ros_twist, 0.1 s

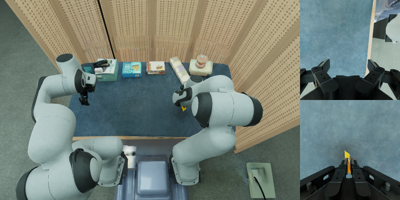R 369 -279 87, 0 1 -100, 9 -100 -1, 7. L 309 351 314, -2 1 -100, -100 -2 2, 85. Camera -187 -15 1138, 50 0 -87, -1 -100 0

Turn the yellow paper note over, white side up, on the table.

right_twist: {linear: {x: 0.000, y: 0.000, z: 0.000}, angular: {x: 0.00, y: 0.00, z: 0.00}}
right_gripper: {position: 0.000}
left_twist: {linear: {x: 0.000, y: 0.000, z: 0.000}, angular: {x: 0.00, y: 0.00, z: 0.00}}
left_gripper: {position: 0.085}
